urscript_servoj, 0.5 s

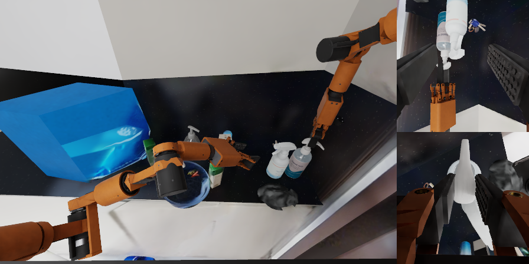R joints 31 98 -88 -71 -2 -53 -54, 509 -409 208, -4 -7 -100, -89 45 0, 22. L joints -119 -102 163 -109 -4 73 152, 446 -171 221, 42 -73 -54, 86 51 -3, 55. Torso joints 30. Base. Camera 57 2 701, 71 -1 -70, -1 -100 1
servoj([0.5423, 1.7027, -1.5325, -1.2368, -0.0390, -0.9209, -0.9491]) # right
rq_move(179) # right
servoj([-2.0781, -1.7771, 2.8531, -1.8970, -0.0683, 1.2727, 2.6585]) # left
rq_move(63) # left
set_torso([0.030])
set_base([0.000, 0.000, 0.0000])

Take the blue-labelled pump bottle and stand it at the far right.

servoj([0.5313, 1.7049, -1.5324, -1.2530, -0.0390, -0.8918, -0.9467]) # right
rq_move(96) # right
rq_move(57) # left
